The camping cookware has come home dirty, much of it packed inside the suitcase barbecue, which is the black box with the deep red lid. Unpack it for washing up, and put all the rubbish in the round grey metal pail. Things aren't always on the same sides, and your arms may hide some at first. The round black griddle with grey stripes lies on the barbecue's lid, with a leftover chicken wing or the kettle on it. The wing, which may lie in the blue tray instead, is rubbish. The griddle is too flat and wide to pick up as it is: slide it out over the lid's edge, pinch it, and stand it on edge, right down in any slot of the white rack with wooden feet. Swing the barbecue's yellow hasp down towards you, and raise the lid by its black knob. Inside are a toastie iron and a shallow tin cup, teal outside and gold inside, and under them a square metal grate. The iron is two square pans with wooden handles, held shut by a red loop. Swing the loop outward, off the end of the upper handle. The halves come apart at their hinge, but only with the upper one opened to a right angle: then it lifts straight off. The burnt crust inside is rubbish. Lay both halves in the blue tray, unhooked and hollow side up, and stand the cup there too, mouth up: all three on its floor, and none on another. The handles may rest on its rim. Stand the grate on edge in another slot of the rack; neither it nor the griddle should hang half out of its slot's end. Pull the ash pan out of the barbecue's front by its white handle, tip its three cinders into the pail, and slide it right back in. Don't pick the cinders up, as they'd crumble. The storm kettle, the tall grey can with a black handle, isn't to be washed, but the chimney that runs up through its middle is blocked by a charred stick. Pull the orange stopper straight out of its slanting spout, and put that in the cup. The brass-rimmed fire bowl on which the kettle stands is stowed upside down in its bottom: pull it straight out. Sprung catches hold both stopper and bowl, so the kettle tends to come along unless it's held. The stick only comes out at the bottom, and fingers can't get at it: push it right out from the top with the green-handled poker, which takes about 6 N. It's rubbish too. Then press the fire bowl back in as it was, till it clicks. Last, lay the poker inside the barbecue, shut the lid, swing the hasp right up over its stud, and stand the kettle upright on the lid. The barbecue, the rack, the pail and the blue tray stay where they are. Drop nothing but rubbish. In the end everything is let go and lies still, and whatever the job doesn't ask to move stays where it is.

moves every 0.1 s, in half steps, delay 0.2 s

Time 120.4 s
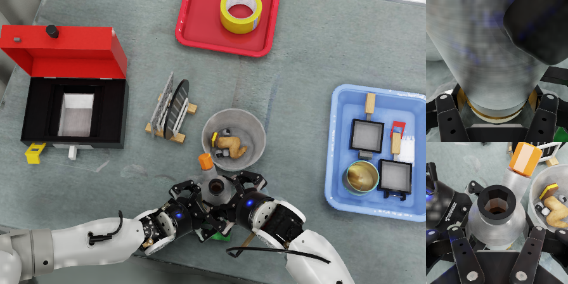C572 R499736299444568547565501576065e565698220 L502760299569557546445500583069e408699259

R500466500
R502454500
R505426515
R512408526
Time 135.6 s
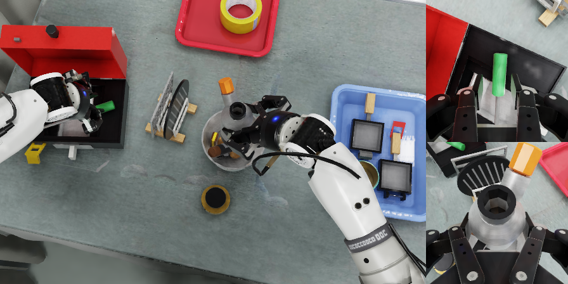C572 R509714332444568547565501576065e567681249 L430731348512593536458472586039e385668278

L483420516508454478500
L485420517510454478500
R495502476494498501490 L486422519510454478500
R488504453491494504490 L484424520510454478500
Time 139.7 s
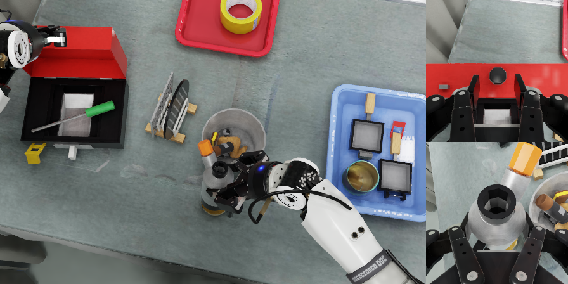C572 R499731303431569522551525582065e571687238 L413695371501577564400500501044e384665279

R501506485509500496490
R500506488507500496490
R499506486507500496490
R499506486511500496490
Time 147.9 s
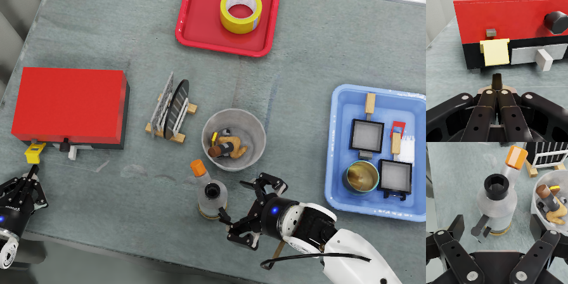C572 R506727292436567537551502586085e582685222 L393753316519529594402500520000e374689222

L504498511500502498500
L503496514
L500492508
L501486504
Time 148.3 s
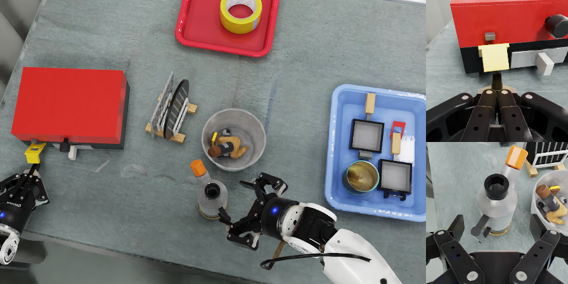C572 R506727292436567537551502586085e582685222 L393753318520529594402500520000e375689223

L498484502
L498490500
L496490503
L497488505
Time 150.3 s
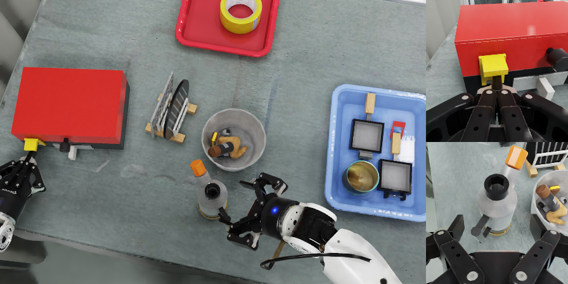C572 R506727292436567537551502586085e582685222 L394745323520529593402501521000e371686224

L499488515
L500500500500500500500
L500500500
hold
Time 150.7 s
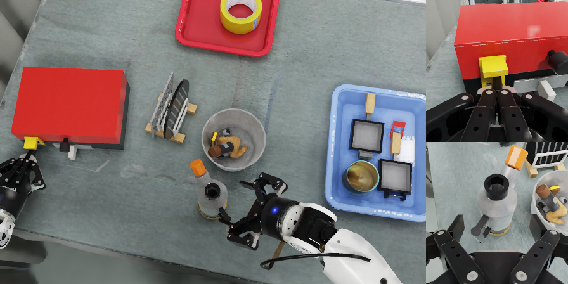C572 R506727292436567537551502586085e582685222 L394745325520530593402501521000e371686225

hold
hold
L496502478
L490504453
L534504446498516500540
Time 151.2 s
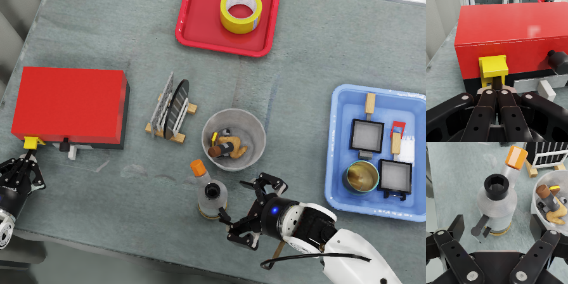C572 R506727292436567537551502586085e582685222 L394745324520530593402501521000e371685225

L578502451496532503540
L610494461496542503540
L617492466496544503540
L622488469498544500540
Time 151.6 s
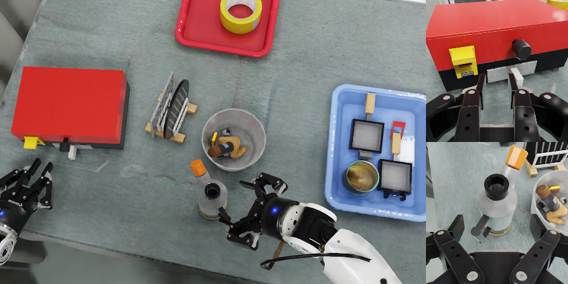C572 R506727292436567537551502586085e582685222 L404745315534530589406500535035e369683222

L623488471500544500534
L623488471500546500518
L623488473500546500507
L625486474500546500500
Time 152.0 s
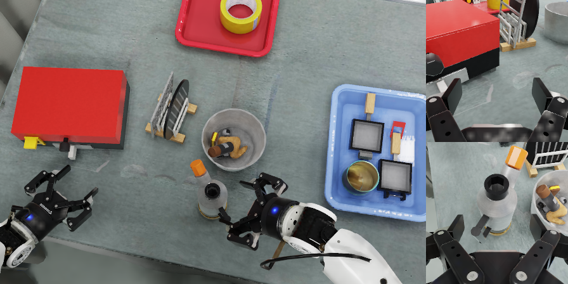C572 R506727292436567537551502586085e582685222 L429743307560533573423500563084e369683226

L625484474500544500500
L625484474500544500500
L625484474500546500500
L624482477500544500500
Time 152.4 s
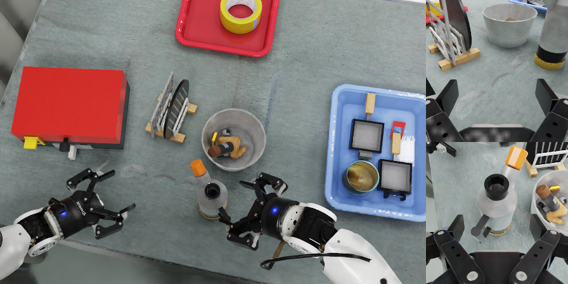C572 R506727292436567537551502586085e582685222 L454742300580534549448500585088e374687234

L622484477502542500500e562534553
L602486481502536500500e557528548
L583488485500528500500
L542492495500514500500
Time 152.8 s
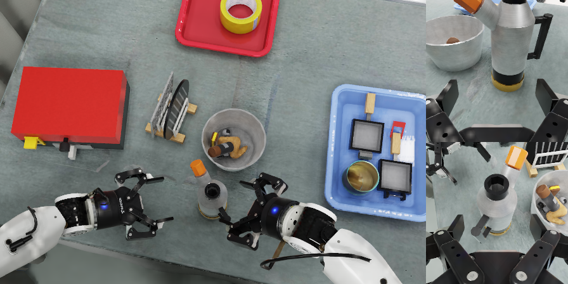C572 R506727292436567537551502586085e582685222 L478740294591535522477500597088e383693243

L515496501
hold
hold
hold
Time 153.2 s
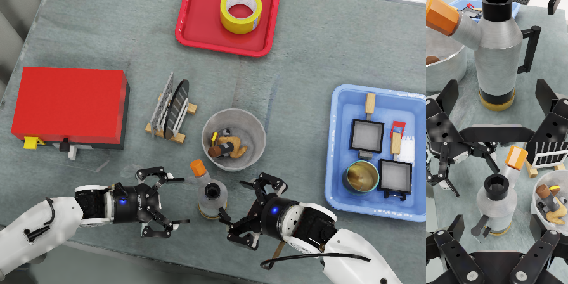C572 R506727292436567537551502586085e582685222 L486739293593535514485500599088e389695248

hold
R493480506500510500477 L519506502
R486460513500522498477 L536512505
R473438520497532496484 L546514507
R467424527497540496500 L547514509
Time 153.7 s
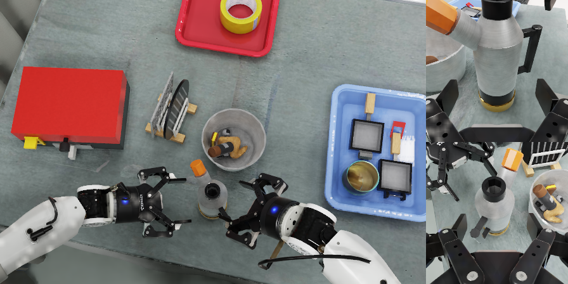C572 R506724293439568541556502583072e581686223 L488740293593535513486501599088e390696249

R448448543500544498500 L546514507e537508523
R434482555500544498500 L546514507e536506525
R434522546496534499500 L530508506
R447544540498526498500 L515502505
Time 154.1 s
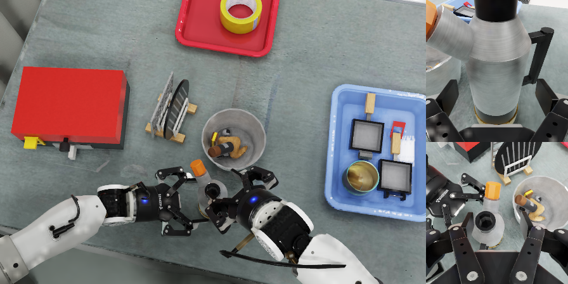C572 R501714299457571556579500561063e572691229 L497743294593535513486501599088e398699251

R466550534498514498481 L505502503502500500460
R471542526498502500481 L502500502500500500460
R485526517500500500487 L502500502500500500460
R489510508 L500500500500500500460
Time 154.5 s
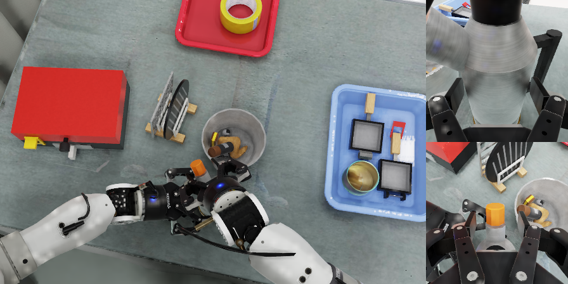C572 R492722307467572561588500548052e558696235 L500744295593535513486500599071e401699253

R495502503500498500460 L500500500500500500460
R496502503500498500460 L500500500500500500460
R496500503500500500468e491504498
R498500502500500500476e491506498 Le496494509
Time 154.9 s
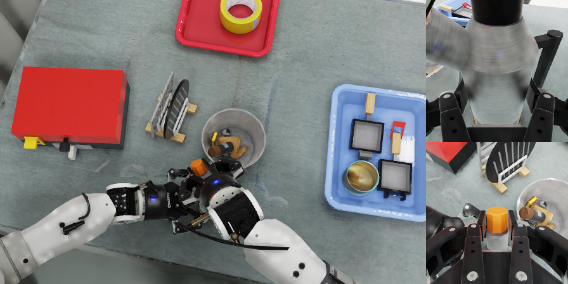C572 R491725309467572560588500548029e556697236 L500744295593535513486500599065e401699254

R498500502500500500476 Le496494509
R498500502500500500476
R495494507
R493488514
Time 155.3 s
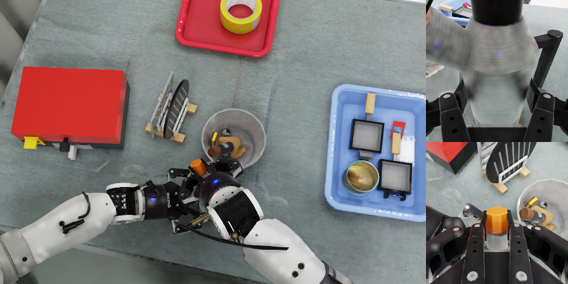C572 R490725309466572560588500548025e555697235 L500744295593535513486500599065e400699254

R490482518
R486478521
R481466528 L503500495
R482464530 L503500495
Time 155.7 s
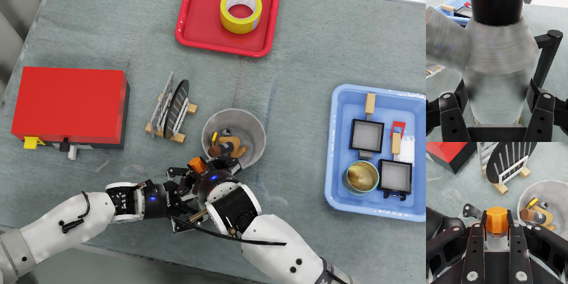C572 R489724311467573559587501548025e554696238 L500744296593535514485500599065e400699255

R495454507
R511448483
R521452471
R523454473
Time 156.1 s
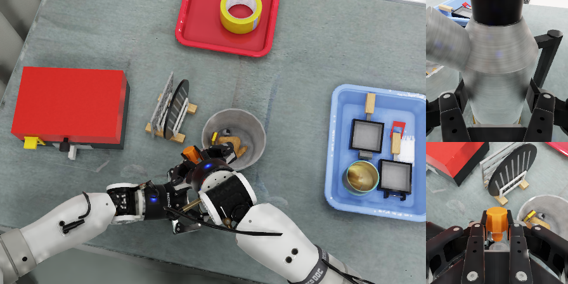C572 R487716313466573560587501548025e552694242 L500744295593535513486500599065e400699255

R513474485
R506490499
hold
hold
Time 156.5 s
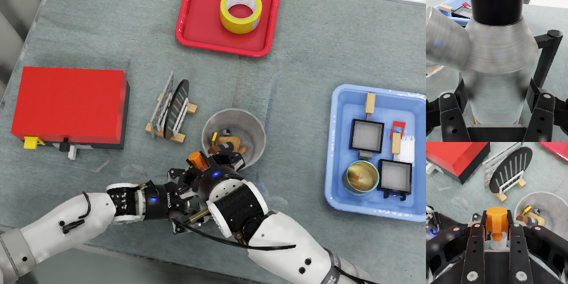C572 R490709308466572560587501549025e556693241 L500744295593535513486500599065e400698255

L494488501
L490476502
L491466504
L493462507
L495474507
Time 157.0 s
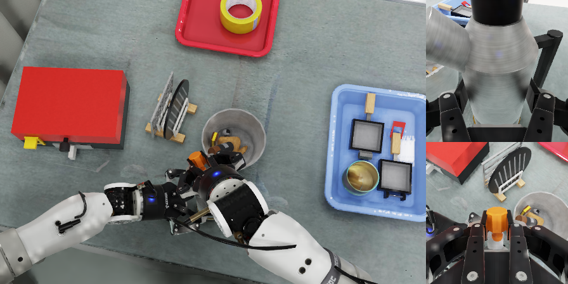C572 R491709309466572560588501548025e556693241 L499742294592536512486501599065e398698255

L499486506
L501492504
L501492504
L501492506
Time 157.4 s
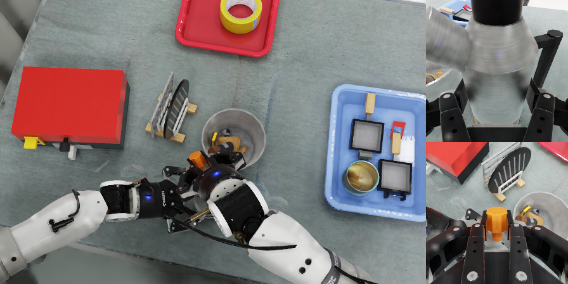C572 R491709309466572560588500548025e556693241 L498739295592536512486500599065e397697255

L501490506
L503492504
L502496502
hold
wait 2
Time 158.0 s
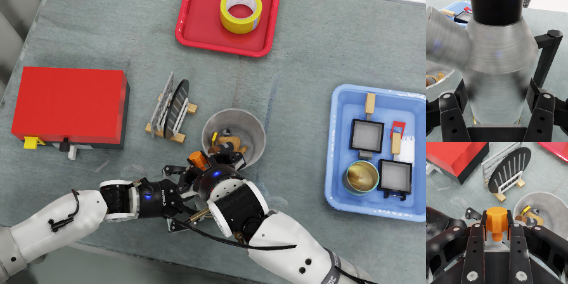C572 R491709309466572560588500548025e557693241 L498738295593535513486500599065e396697255

hold
R533506501496504499490
R566510503491508498490
R607520504487514495490 L479484515500494500490
R628524504484514493490 L459468529500488500490
R640528506482516493490 L430450547500482502490
R642528507482518493490 L415438552500480502490
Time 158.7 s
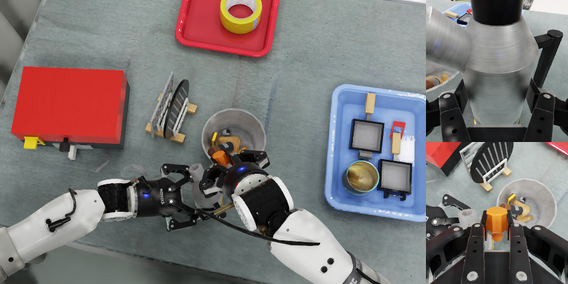C572 R505711309471577557590502543025e564691238 L496735297593535516483500599065e394696254

R642530505482518491490 L404434561500476502490
R640532506482516491490 L404438559500476502490
R638542504482516493490 L402442559500476502490
R636548505482518493490 L400446561500476502490
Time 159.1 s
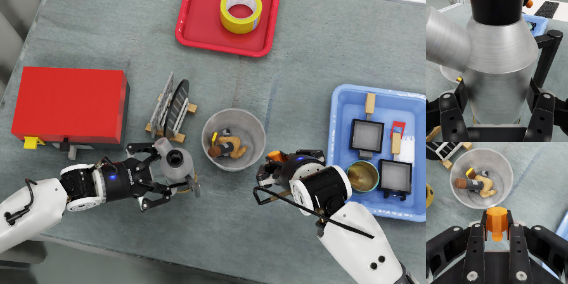C572 R533716310481585549594502533025e576686232 L480723309589535530468501595065e382688253

R631558504482518493490e531472490 L397454564500476502490
R628560504482516493490 L395458567500476502490
R628562504482516491490 L392470569501476504490
R622564506482518493490 L388480572501476504490
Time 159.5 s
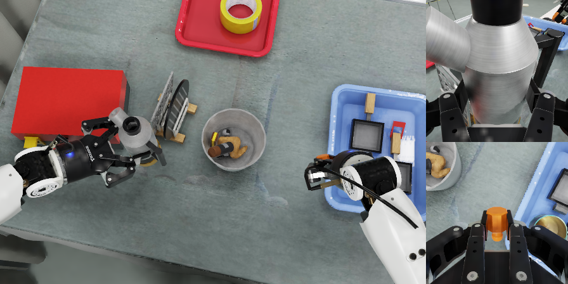C572 R560727311490591540597501522025e583681229 L460712321583534544452501588065e372679251

R599554504487514495490 L388492570500476502490
R577542505489510496490 L388500572500476502490
R538522504494506499490 L390510570500476502490
R509506504 L390510572500476502490e506502507
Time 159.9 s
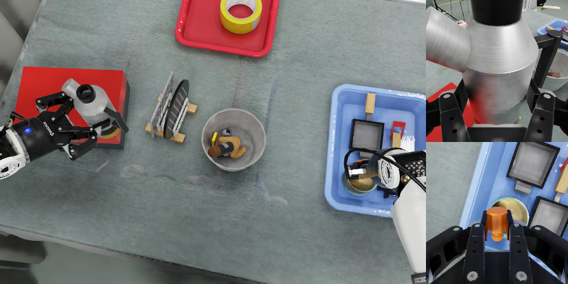C572 R583738312498595530599499512025e584678232 L438708336574535558438501578065e367672251

L410506559500480500490e508506509
L430504549502484500490
L464500526502492500490
L486496511
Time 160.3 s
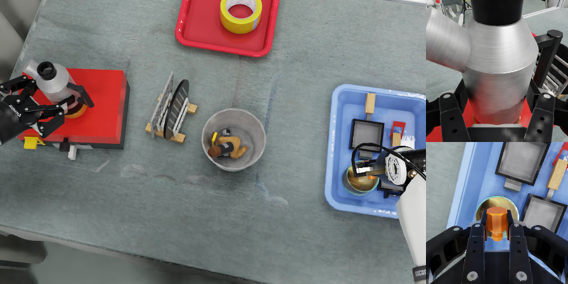C572 R586740312498596529599499510025e584677234 L417711349563535569426501567065e367672252

L498494502
L498496502
L498496502
L496496503
L498496502
L498498502
hold
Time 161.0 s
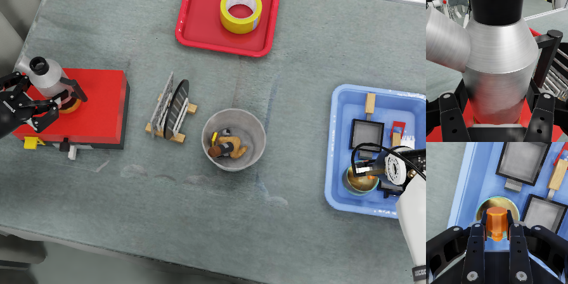C572 R586740312498596529599499510025e584677234 L416711350562535570425500566065e368672252

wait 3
R500520500
R500540500
R497550496
R497552495
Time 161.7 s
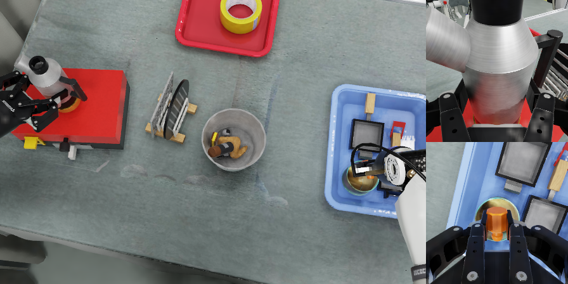C572 R586742313498596529599499510025e583678235 L416711351562535570425500566065e368672253

R499550496 L500508498
R499548496 L497516496
R499530496 L499522496
R500514498 L501526494
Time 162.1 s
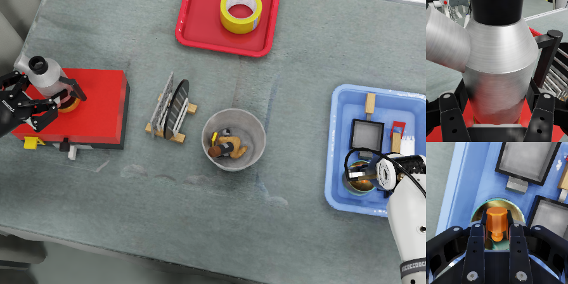C572 R586752312498596529599499510025e580680236 L415711351562535570425500566065e368672253

R502506500500498500514 L501520494
R500504500500498500510 L501516494
R500500500500500498508 L501512496498500500524
L504508497498500500524
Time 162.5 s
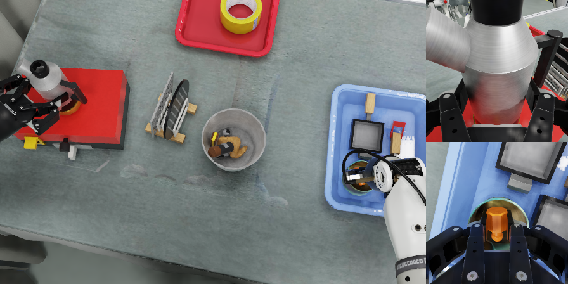C572 R586755312498596529599499511033e578681237 L415714350562535570425500566065e369673253

R501478494 L502506498498500500521
R501458487 L501508496498500500506e497492505
R510444480 L485500479e479476488
R513440475 L467492460
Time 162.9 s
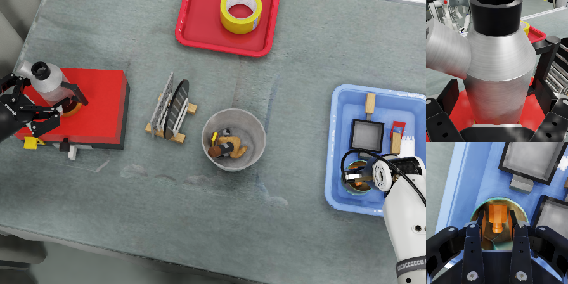C572 R585752312498596529599499511033e579680236 L415714351562534571425500566087e368673252

R523430463500500500540 L453488449
R529422451500500500540 L452488445
R535422444500502498540 L441484431
R533422444500502498524e539470441 L430478418
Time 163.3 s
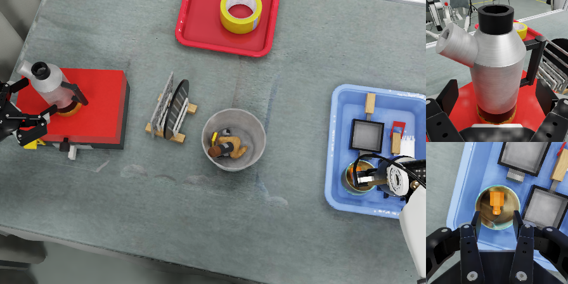C572 R587739306497596529599500511054e587677228 L409710344563533571425500566088e362665248

R529436453500502498512e531472451 L433486424495500503500
R523448463 L444494434493500506500
R514472477 L467504460495500503500
R508490490 L486512482495500503500
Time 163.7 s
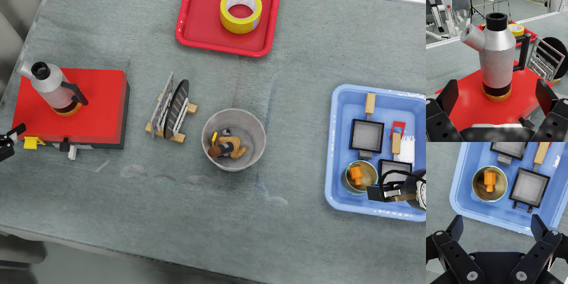C572 R592724297497596529599499511087e594671218 L398703331563532571425500566088e355648241

R501502496 L496510493
R504500497 L497508495
R504500497 L497508495
L499508494
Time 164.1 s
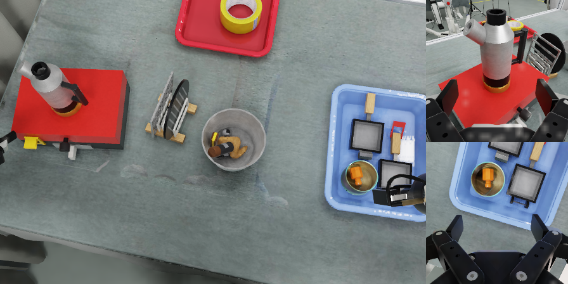C572 R593722295498596529599499511087e596669216 L395703328563534570425500567088e354642241

L499506496
L500504498
hold
hold
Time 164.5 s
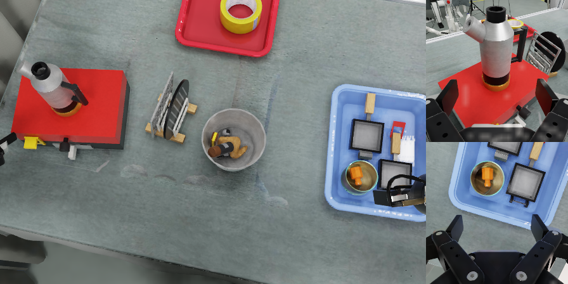C572 R593722295498596529599499510087e596669216 L395704327562535570425501566088e354642241

hold
hold
hold
hold
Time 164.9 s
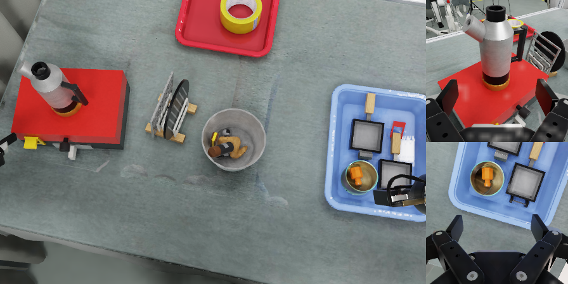C572 R593722295498596529599499510087e596669216 L395704327562535570425501566088e354642241

hold
hold
hold
hold
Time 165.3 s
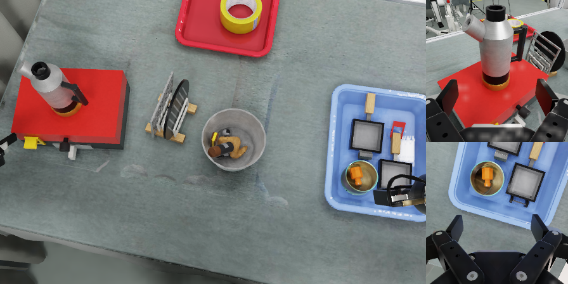C572 R593722295498596529599499510087e596669216 L395704327562535570425501566088e354642241

hold
hold
hold
hold
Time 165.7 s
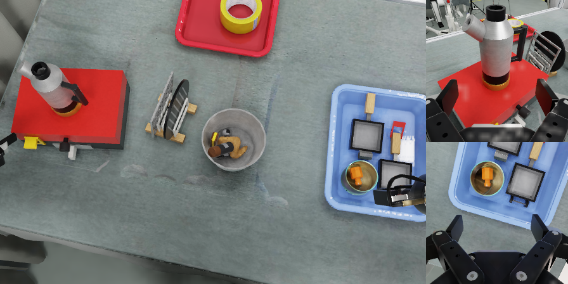C572 R593722295498596529599499510087e596669216 L395704327562535570425501566088e354642241

done
